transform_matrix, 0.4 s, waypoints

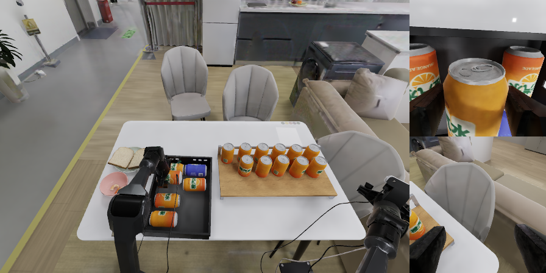R 247 -544 291, 61 -67 -44, -73 -69 4, 83. L 425 255 97, 14 -7 -99, 99 -2 14, 66. Camera -82 75 895, 70 0 -71, 1 -100 1
right matrix: 0.326 -0.726 0.606 0.247 -0.292 -0.687 -0.666 -0.544 0.899 0.040 -0.436 0.291; gripper: 0.083
left matrix: 0.029 0.990 0.139 0.425 0.997 -0.019 -0.073 0.255 -0.070 0.141 -0.988 0.097; gripper: 0.066

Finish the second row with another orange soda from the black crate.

right matrix: 0.325 -0.726 0.606 0.247 -0.294 -0.687 -0.665 -0.544 0.899 0.038 -0.436 0.291
left matrix: 0.024 0.983 0.182 0.424 0.997 -0.011 -0.071 0.256 -0.068 0.183 -0.981 0.115; gripper: 0.025
